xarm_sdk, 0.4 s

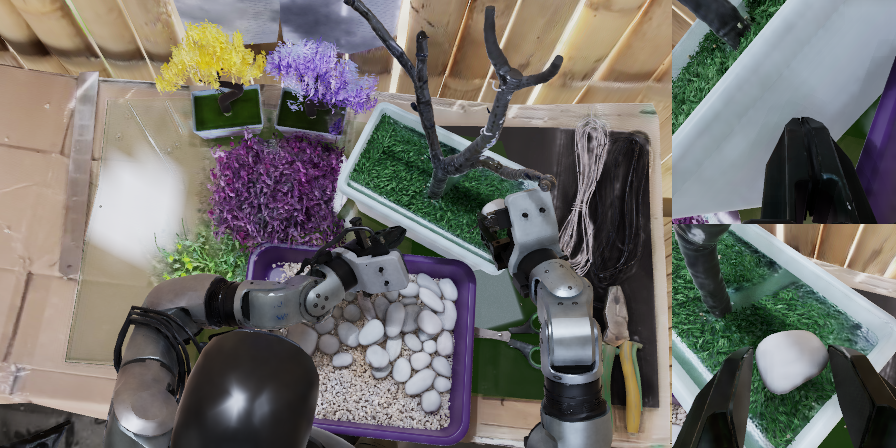R 363 -205 157, 71 40 -58, 48 -87 -1, 41. L 336 -87 74, 75 -56 -34, -64 -49 -59, 0. Camera 40 -68 1009, 29 7 -95, 23 -97 0
right.set_servo_cartesian([362.9, -204.7, 156.5, -178.7, -54.3, 27.9])
right.set_gripper_position(423)
left.set_servo_cartesian([335.7, -87.1, 74.3, -119.7, -47.0, -104.2])
left.set_gripper_position(0)

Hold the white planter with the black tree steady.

right.set_servo_cartesian([393.7, -218.0, 138.7, -178.8, -53.2, 27.0])
right.set_gripper_position(233)
left.set_servo_cartesian([337.9, -89.9, 84.2, -117.1, -47.5, -106.1])
